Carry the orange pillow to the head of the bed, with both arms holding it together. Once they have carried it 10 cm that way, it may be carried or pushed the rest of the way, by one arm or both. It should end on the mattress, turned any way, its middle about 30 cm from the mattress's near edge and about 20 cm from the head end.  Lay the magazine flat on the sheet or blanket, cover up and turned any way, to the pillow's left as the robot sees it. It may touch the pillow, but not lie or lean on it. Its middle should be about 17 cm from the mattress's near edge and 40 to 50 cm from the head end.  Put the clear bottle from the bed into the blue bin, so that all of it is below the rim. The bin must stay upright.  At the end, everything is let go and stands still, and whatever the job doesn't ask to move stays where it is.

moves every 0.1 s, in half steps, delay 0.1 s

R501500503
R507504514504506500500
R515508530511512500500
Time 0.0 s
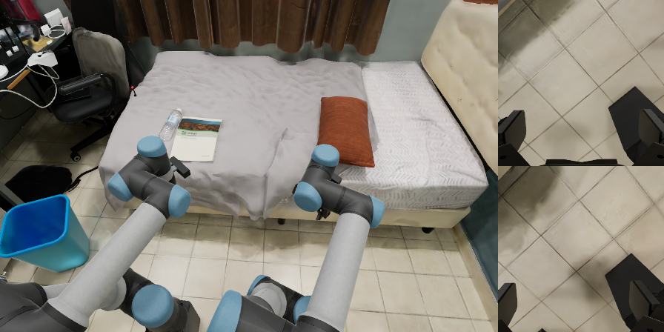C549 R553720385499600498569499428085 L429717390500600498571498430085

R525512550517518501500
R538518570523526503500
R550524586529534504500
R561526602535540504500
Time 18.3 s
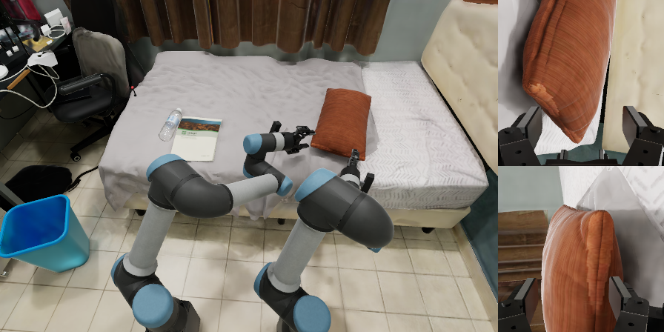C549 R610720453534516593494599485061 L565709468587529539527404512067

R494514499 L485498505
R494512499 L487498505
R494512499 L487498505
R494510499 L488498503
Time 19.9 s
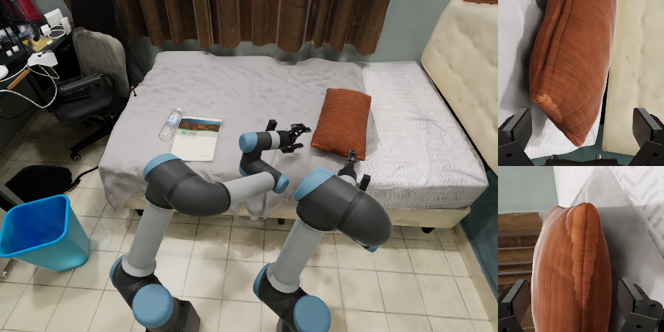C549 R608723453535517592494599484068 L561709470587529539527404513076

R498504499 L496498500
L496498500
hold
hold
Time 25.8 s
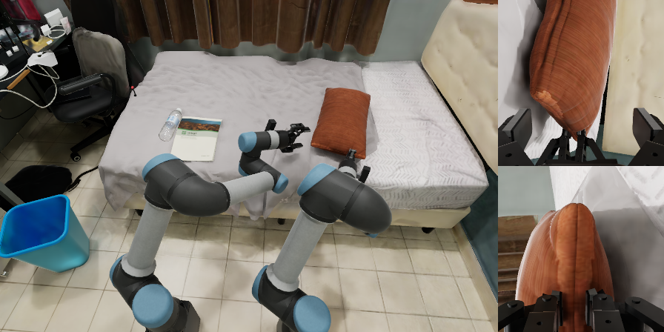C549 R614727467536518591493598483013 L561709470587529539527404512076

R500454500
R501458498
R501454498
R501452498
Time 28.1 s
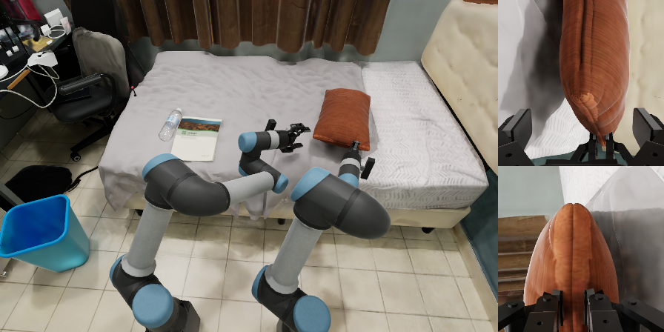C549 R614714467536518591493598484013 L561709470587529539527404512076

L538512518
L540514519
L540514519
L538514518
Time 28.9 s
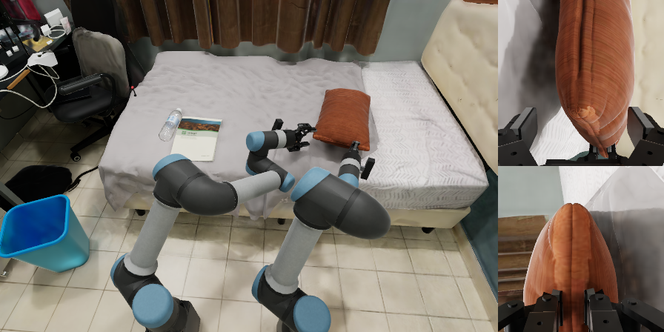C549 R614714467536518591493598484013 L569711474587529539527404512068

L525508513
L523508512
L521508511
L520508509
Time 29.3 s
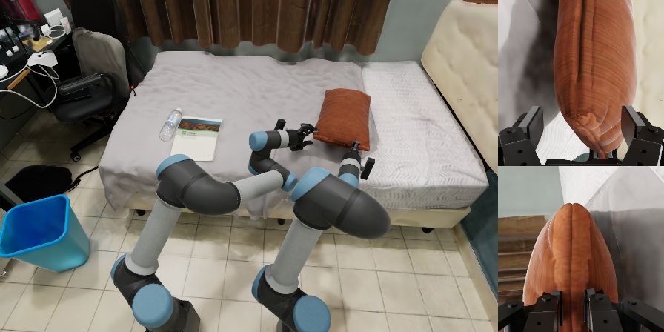C549 R614714467536518591493598484013 L571712475587529539527404512060

L518506508
L517506507
L515506506
L513506505
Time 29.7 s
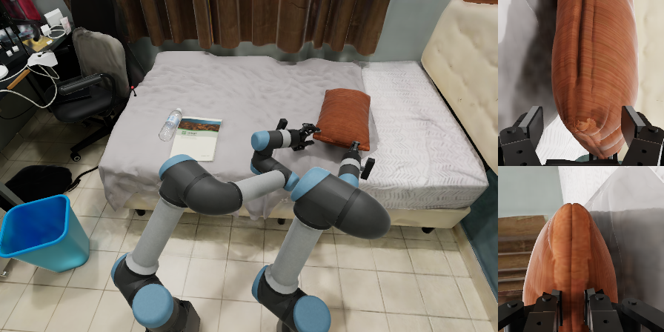C549 R614715467536518591493598483013 L573713476587529539527404512060

L513506505
L511504505
L511504505
L509504504
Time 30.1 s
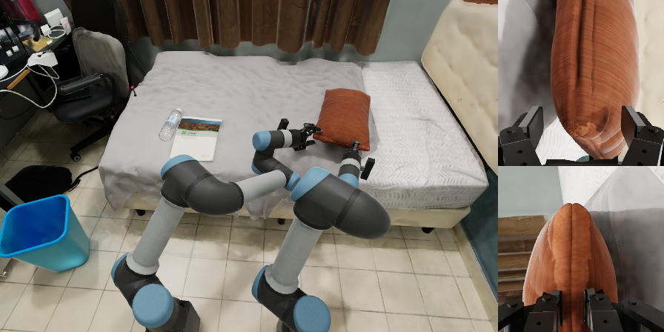C549 R614715467536518591493598483013 L575713477587529539527404512060

L509504504
L509504504
L509504504
L509504504
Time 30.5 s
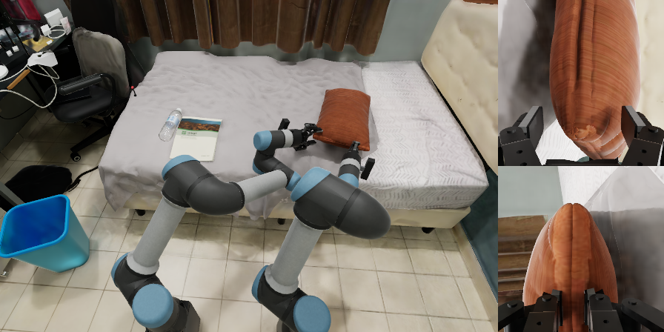C549 R614715467536518591493598483013 L576714478587529539527404512060

L509504504
L509504504
L509504504
L509504504
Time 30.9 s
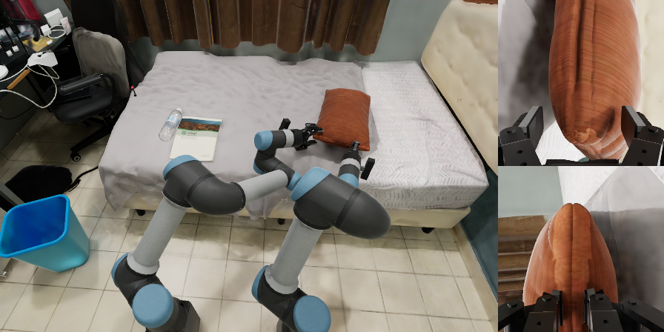C549 R614715467536518591493598483013 L577714478587529539527404512060

L507504503500500500460
L506502502500500500460
L504502502500500500460
hold
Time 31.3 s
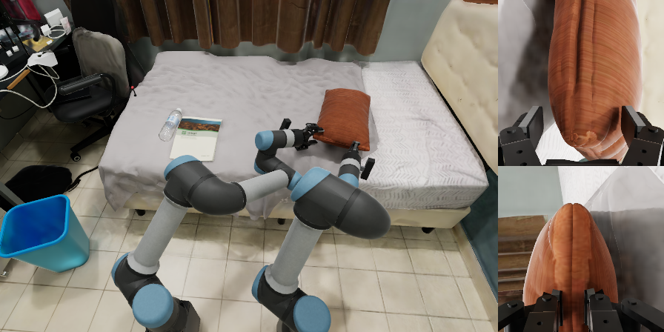C549 R614715467536518591493598483013 L577714478587529539527404512054

L502502501500500500460
L502502501500500500467
L502500501500500500480
L500500500500500500480
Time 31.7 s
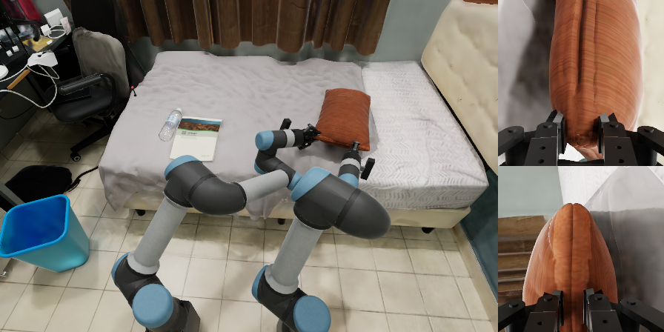C549 R614715467537518591493598483012 L578714478587529539527404512019

L500500500500500500483
L500502500500500500484
L500502500500500500484
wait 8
R499486502504500500490 L500490500
R499474502508500497490 L500478500
R499470502510500498490 L500474500
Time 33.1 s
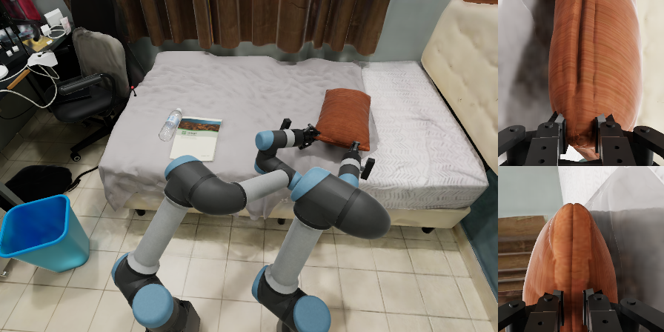C549 R614715467537518591493598484012 L578714478587529539526404512016

R499460502513500495490 L500464500
R499454502516500494490 L498456499
R499456502513500495490 L498460499
R499464502510500496490 L499468497
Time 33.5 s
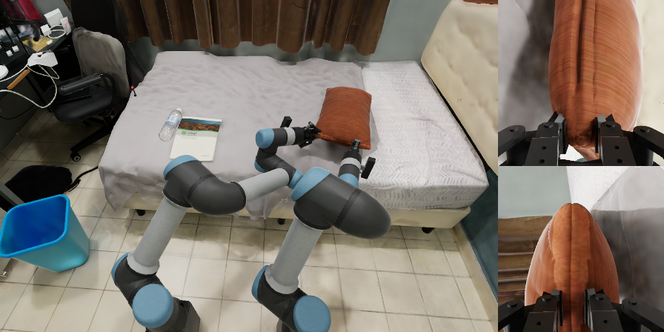C549 R614711467537514592494599488014 L578711479587529539526404512016

R500474500508500497490 L499476497
R500480500 L499484497
R500484500 L499488497
R500488500 L499490497
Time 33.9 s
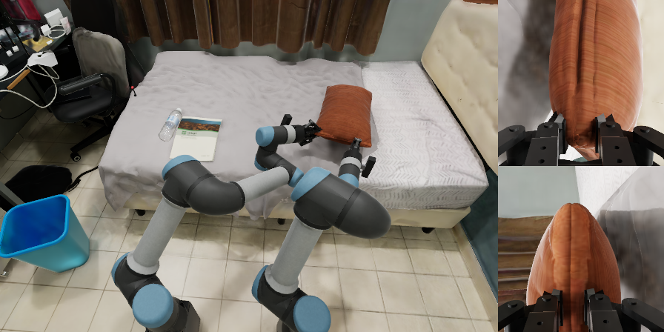C549 R614709467537511592495599490013 L578709479587529539527404512016

R500488500 L501490498
R500490500 L501492498
R500492500 L501494498
R500494500 L501496498
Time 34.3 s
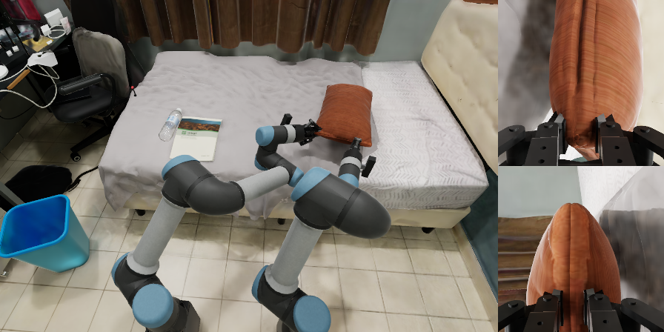C549 R614708467537510592496600491013 L578708479587529539526404512016

R500496500
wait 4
R512500498 L510498496
R523500497 L524498495
R535500495 L535500493
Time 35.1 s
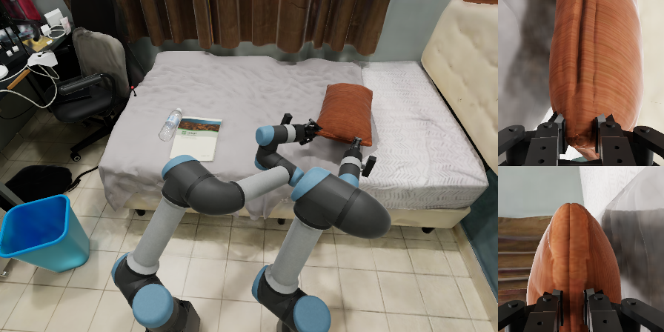C549 R614707467537509592496600492013 L578707479587529540526404511016

R544502495 L543500492
R548504494 L547504492
R550506495 L549506492
R551508493 L551506491
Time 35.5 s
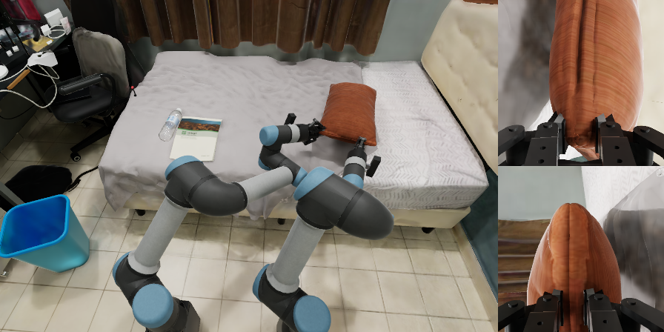C549 R619706466537508592496600493013 L582706478587528540526404511016

R551510493 L551508491
R551510493 L551508491
R550510495 L551508493
R550510495 L551508493
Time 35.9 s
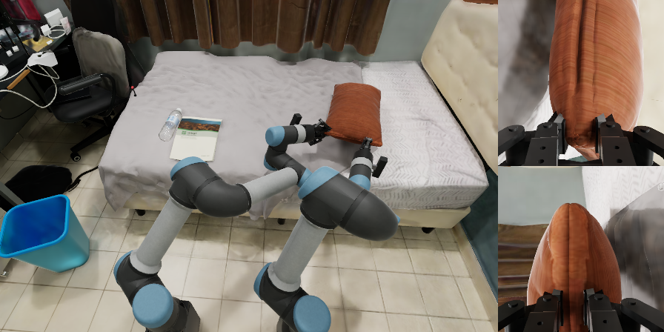C549 R624706465537508592496600493013 L588706477587528540526404511016

R552512496 L551508493
R552512496 L551508491
R553512494 L551508491
R553512494 L551508491
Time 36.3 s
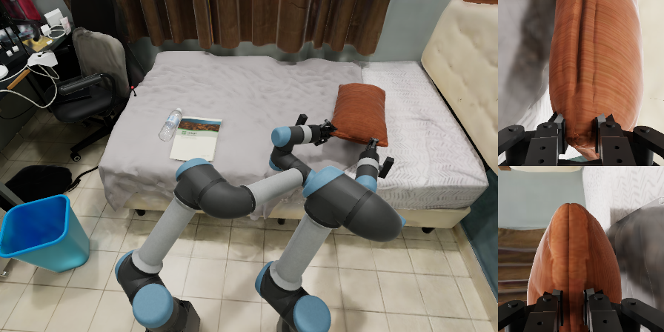C549 R630706465537508592497600493013 L594706476587528540526404511016

R553512494 L551508491
R553512494 L551508491
R553512494 L551508491
R553512494 L551508491
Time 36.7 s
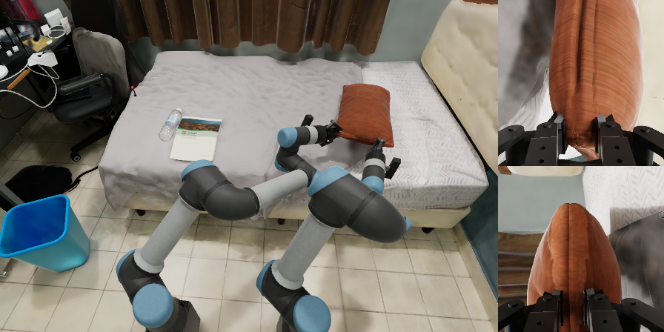C549 R636706464537508592497600493013 L600706476587528540526404511016

R553512494 L551508491
R553512494 L551508491
R553512494 L551508491
R553512494 L551508491
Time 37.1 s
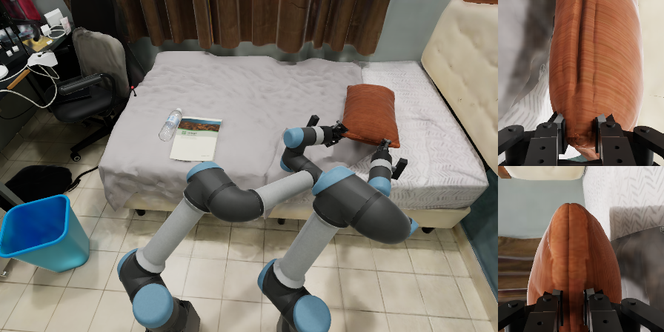C549 R642706463537508592497600493013 L606706475587528540526404511016

R553512494 L551508491
R553512494 L551508491497500501540
R553512494 L551508491497500501540
R553512494 L551508491499500502540
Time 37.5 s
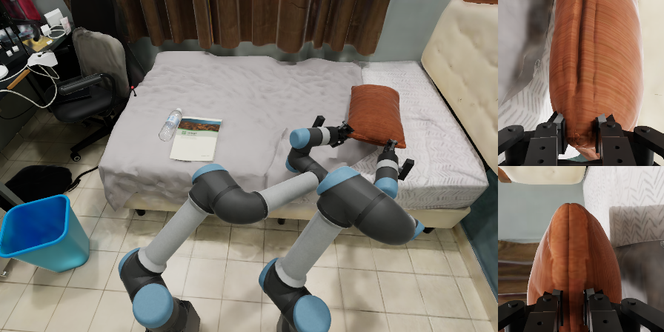C549 R648706462537508592497600493013 L612706474587528540526404511016

R553512494 L551508491499500502540
R553514494 L551506491499500502540
R553516494 L551500493499500502540
R550518495 L546498494500500500532
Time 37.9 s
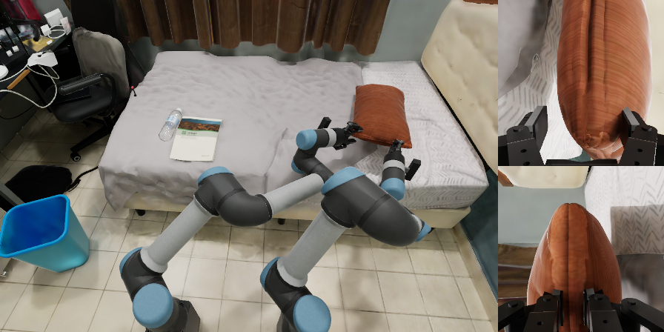C549 R654705462537507593497600493013 L618708473587529539527404512055

R550518495 L523492492500500500529
R551518493497498503490 L499486491500500500523
R553520494 L480482491500500500510
R553520494 L465480491
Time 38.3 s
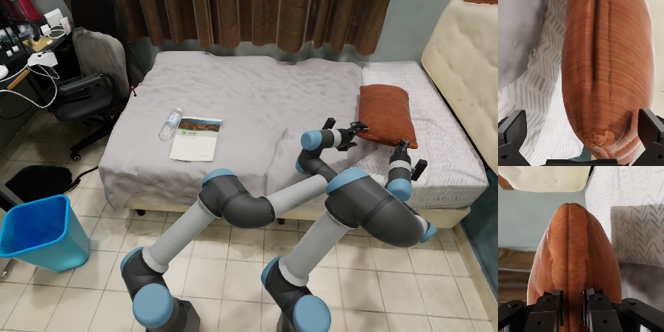C549 R659705461537507593497600493013 L621708472587530539527405512084

R553520492497496503490 L456474490
R553520492 L452470490
R553520492 L450468490
R551520493 L452468490
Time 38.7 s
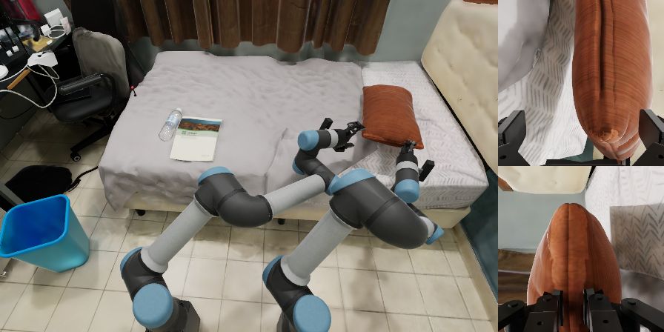C549 R665705460536508593498600493013 L617708471587531539528405513085

R551520493498496504490 L450468494
R553520494 L450470496502500501500
R553520494 L447472497503500503500
R554520495 L446474499504500506500
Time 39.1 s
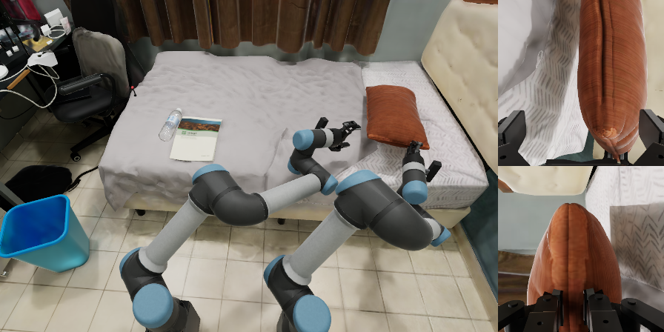C549 R670705459534507594498600493013 L612706470587531539528405513085

R554520495497496503490 L444474498503500508500
R555520493 L444476498503500508500
R553520492 L444476498503500508500
R551520493 L449478498503500508500
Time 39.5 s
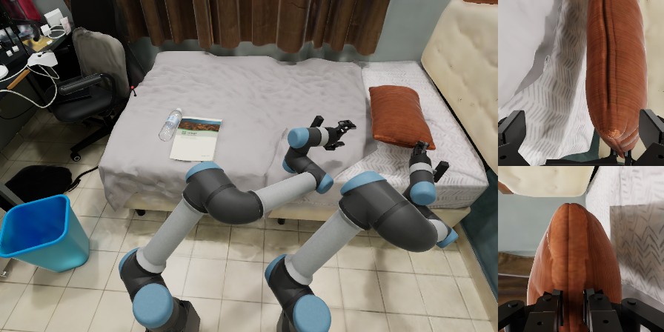C549 R676705459533507594498600493013 L606705470585534540531406512085

R551520493498496504490 L448478500502500510500
R551520493 L447480501502500510500
R553520494 L445482503503498512500
R553520492 L445484503503498512500
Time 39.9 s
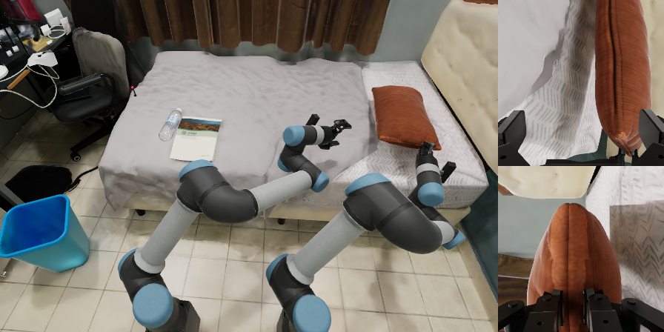C549 R682705458532507595498600493013 L601704470584537540535407511085

R553520492498496504490 L444484504503498512500
R553520492 L444484504503498512500
R553520492 L444484504503500514500
R551520493 L446484505503500512500
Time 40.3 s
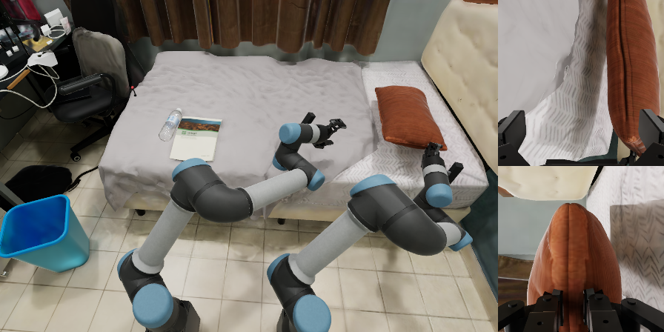C549 R687705457530507595498600493013 L595704470581541541541409511085

R553520494498498504490 L446484505503500514500
R553522494 L446486505503498512500
R553522492498496504490 L444486504505498515500
R553522492 L444486504505498515500
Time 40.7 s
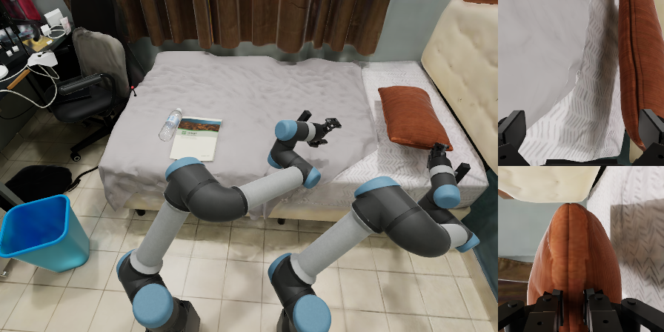C549 R693705457529507595499600493013 L589704471579546541546412510085

R553520492498496504490 L444486504505498515500
R553520492 L444486504505498515500
R555520493 L444486504503498514500
R553520494498496504490 L446484503503500512500
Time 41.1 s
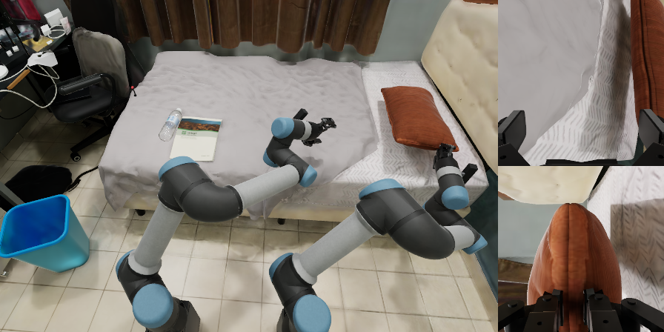C549 R699705456528507596499600493013 L583704471575551542552415510085

R553522494 L446484503503500512500
R551522493 L446486503503500512500
R553522492 L444486504503498512500
R553522492498496504490 L444486504503498514500
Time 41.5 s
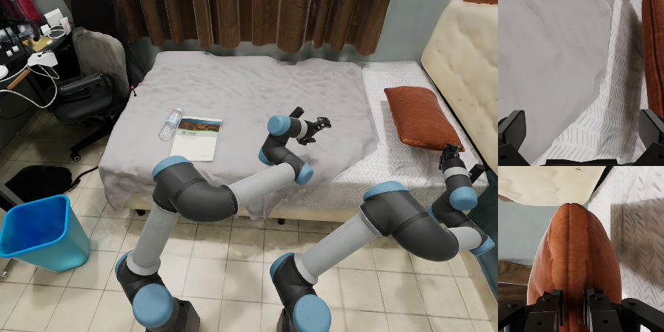C549 R704705455527507596499600494013 L577704472572554543557418509085

R553520492 L444486504505498515500
R553520492498496504490 L444486504505498515500
R555520493 L444486504505500515500
R551522491 L446486505503500512500
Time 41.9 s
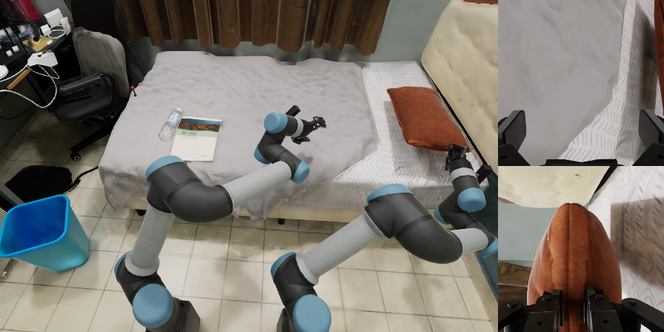C549 R710705455525506597499600494013 L571704472568559544562422509085

R553522492498498504490 L446486505503500512500
R551522491498496504490 L446486505503498512500
R553522492498496504490 L444486504503498512500
R553522492498496506490 L444486504503498514500
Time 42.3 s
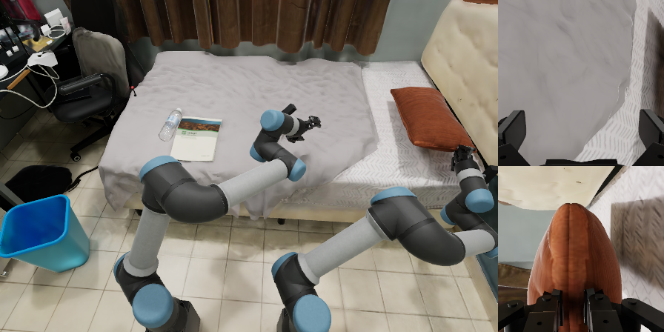C549 R715705454524506597499600494013 L566704473565562544566425508085

R553522492498496506490 L442486504503498514500
R555522493 L442488504505498515500
R556524491 L442488504505498515500
R551524491 L446488503505500513500
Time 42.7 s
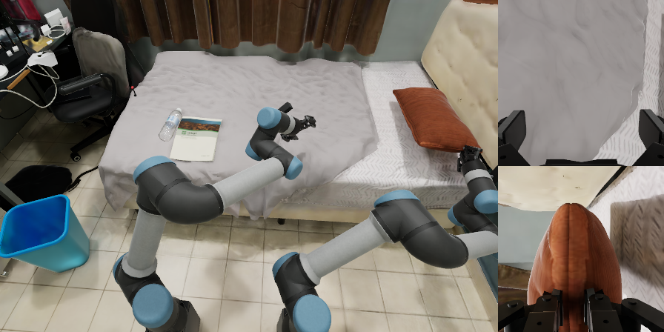C549 R721705453522507597499600493013 L560704474560566545571430508085

R549530492498498504490 L446488503503500512500
R547534492 L446486503503500512500
R546540494498496504490 L445486503503498514500
R546544494 L444486504503498514500
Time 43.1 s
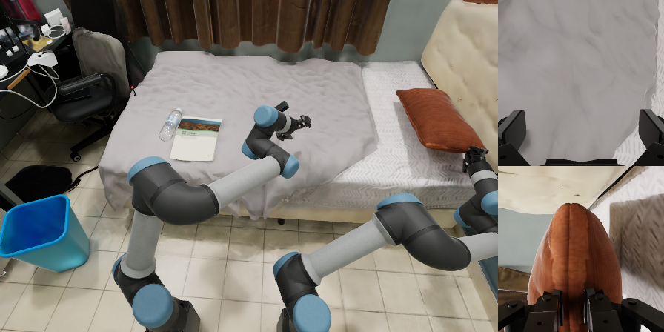C549 R726706453521507597499600493013 L554704474556568546575434507085

R546546494 L444488504503498514500
R546548494497496503490 L442488504505498515500
R546548494 L442488504505500515500
R543546492 L446488503503500514500
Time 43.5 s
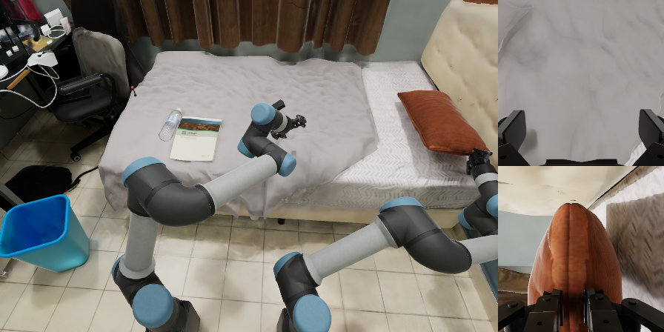C549 R731709452520507598500600493013 L548704475551572547579439507085

R535552493 L446488503503500514500
R528556495496498505490 L446488503503498512500
R522562494496498505490 L445488503503498512500
R518566494496500505490 L444488504505498513500
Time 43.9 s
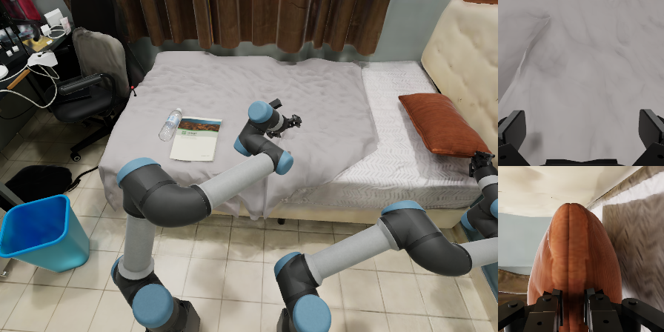C549 R735712452519507598500600492013 L542704475547574548582444507085

R517570496496500505490 L442488504505498515500
R515570495496500505490 L442488504505500515500
R514572497496500505490 L442488504503500514500
R514570497495500507490 L446488503503500514500
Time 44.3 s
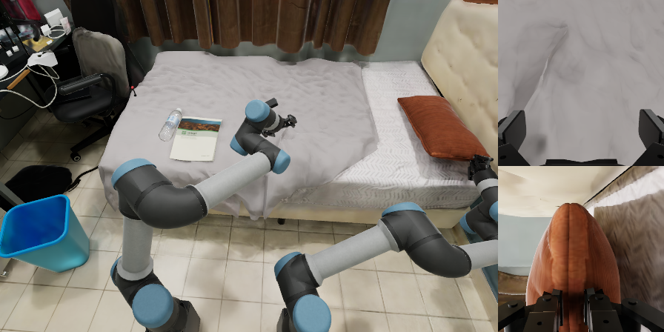C549 R736717451519509598500600491013 L536704476542576549586449506085

R512562497496500505490 L446488503503498514500
R510556498498500506490 L446488503503498514500
R508550497 L445488503503498514500
R505546498 L445488503503498514500
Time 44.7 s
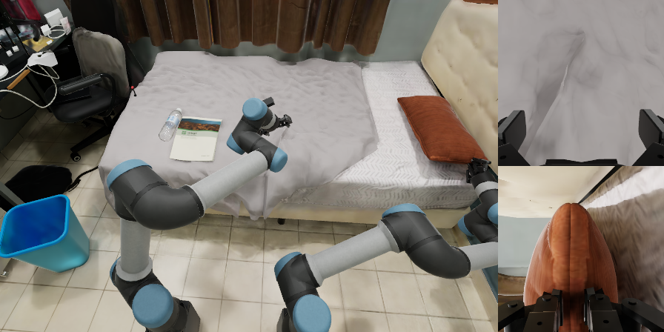C549 R737722451518510598500600490013 L530704476537578550589454506085

R505544498 L443488502505498515500
R505542498 L443488502505500515500
R505542498 L442488504505500515500
R505542498 L446488503503500512500
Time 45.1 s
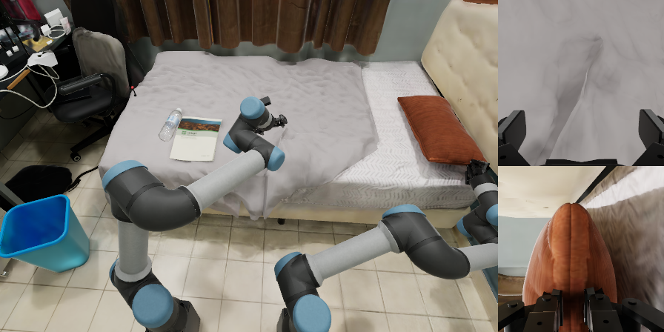C549 R737724451518509598500600491013 L524703476532580551591460506085

R505538498498502506540 L446488503503498512500
R505534498498502506540 L446488503503498512500
R503532497498502506540 L445490503503498512500
R503530499498500506540 L445490503503498514500
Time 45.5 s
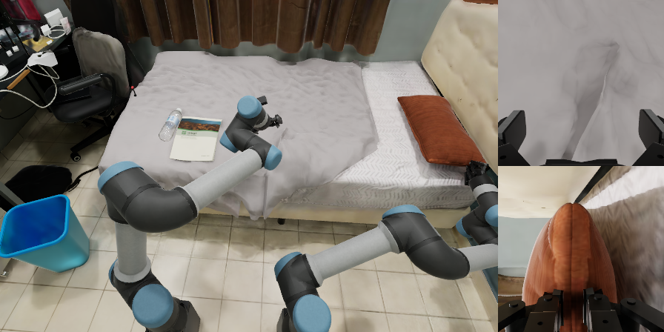C549 R738726451519509598500600491018 L518703477527581552594465506085

R503528499498500506535 L443490502503500514500
R503524499498500504520 L443488502505500515500
R503520499498500504507 L442488504505500515500
R503512499499500502507 L445488503505498515500
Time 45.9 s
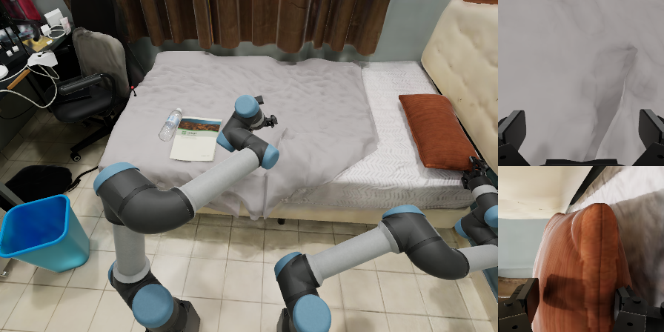C549 R738728451519510598498599490056 L512703478522582553596471506085

R499504487 L446488503503498512500
R497498477 L446490503503498512500
R493494465 L447490501503498512500
R492486457 L447490501503500514500
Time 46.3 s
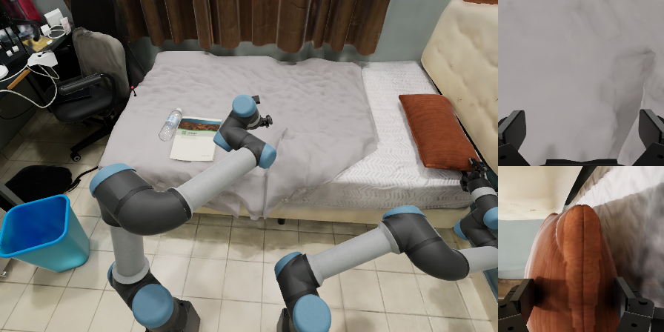C549 R738731450519511598497599489059 L506703478516583554597477506085

R490482452 L447490501503500514500
R490478452 L445490503503500514500
R488476451 L445488503503498514500
R488474451 L445488503503498514500
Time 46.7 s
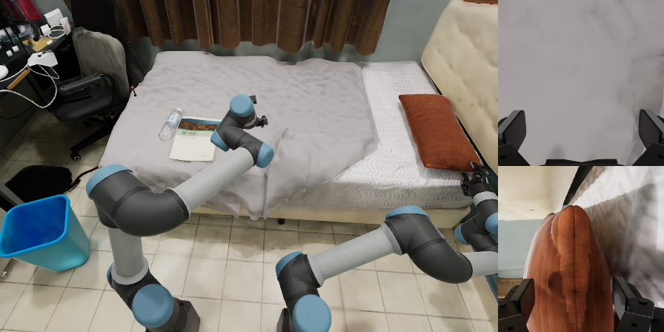C549 R737731445519511598496599489059 L501703479511583554598483506085

R490474461 L455490503504498510500
R490468463 L456490501504498510500
R488462467 L456490501504500510500
R486456466 L452490501503500512500
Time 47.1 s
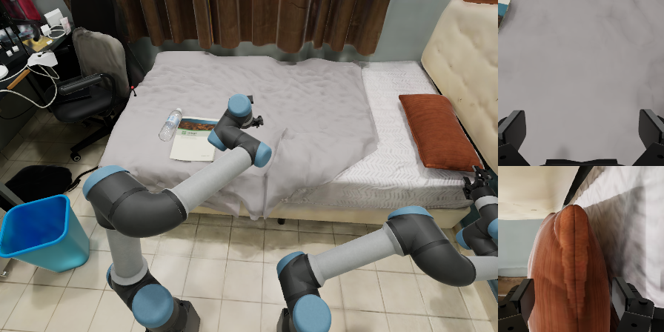C549 R736730440519511598496599489059 L496703479506583555599488507085

R484452465 L449490502503500512500
R484448465 L447490501503498514500
R483448464 L445490503503498514500
R482446466 L445490503503498514500
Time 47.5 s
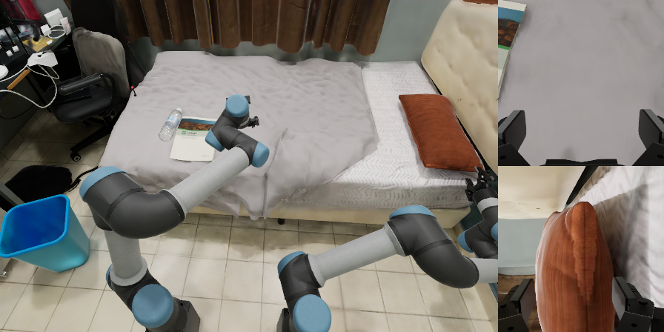C549 R735727435519511598496599489059 L490703479502583556600493507085

R482448466 L447488501503498512500
R486454472 L456490501502500510500
R485452474499502497491 L459480500501500507500
R485452474496504498491 L461472501
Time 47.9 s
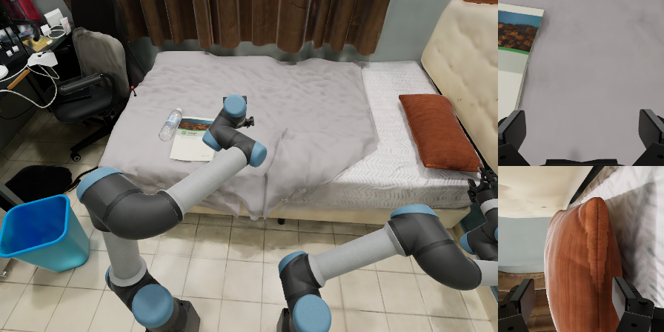C549 R733723432519511598496599489059 L485703480497582557600499508085

R483448473494506498491 L461466501
R481446472494506499490 L461458501
R481446472494508499500 L462454501
R479446472492508499500 L462452501
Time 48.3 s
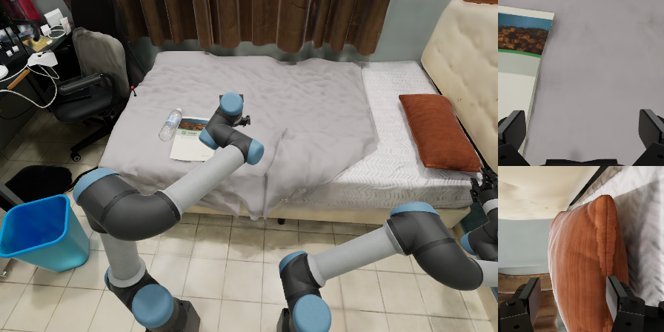C549 R731719429520513597495599487050 L481701480495583556600501507085

R479446472492508499500 L462452501
R479444472492508499500 L462450501
R483452478494506498500 L470458500
R487460484496504498500 L477466499
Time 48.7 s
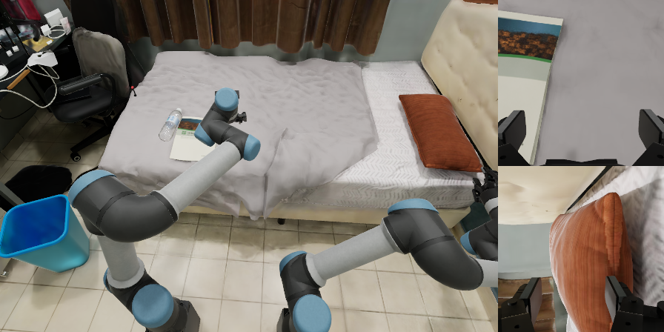C549 R729715425523517596494599484049 L477696481495583556600501507085

R493470491 L486474498
R496476494 L490480498
R497480497 L494484499
R498482499 L498490499
